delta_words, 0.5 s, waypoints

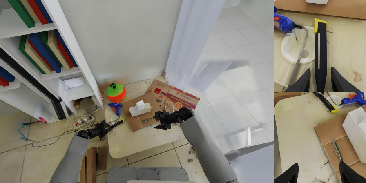R 110 836 265, -71 70 2, 1 -1 100, 60. L -199 971 272, 68 59 44, 54 1 -84, 30. Base. Camera 990, 0 86 51, 100 0 0

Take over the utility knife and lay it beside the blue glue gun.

R right 0 tipaway 0 open 1 L left 7 up 52 tipaway 0 open 30 B500500500
